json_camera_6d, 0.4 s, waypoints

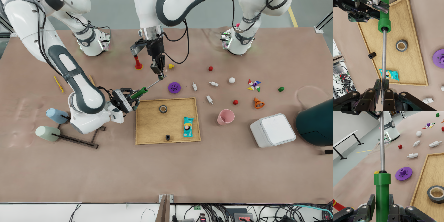R -151 -95 857, 61 -48 63, 52 84 14, 24. L -25 -168 756, 17 77 62, 26 -64 72, 7. Camera 933, -2 -34 -94
{"right": {"position": [-0.151, -0.095, 0.857], "rotation": [0.599, -0.244, -0.762, 0.520, 0.843, 0.138], "gripper": 0.024}, "left": {"position": [-0.025, -0.168, 0.756], "rotation": [-0.951, -0.042, 0.305, 0.260, -0.641, 0.722], "gripper": 0.007}}

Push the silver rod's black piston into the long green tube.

{"right": {"position": [-0.151, -0.095, 0.857], "rotation": [0.599, -0.245, -0.763, 0.521, 0.842, 0.138], "gripper": 0.000}, "left": {"position": [-0.036, -0.163, 0.764], "rotation": [-0.952, -0.041, 0.303, 0.258, -0.643, 0.721], "gripper": 0.000}}
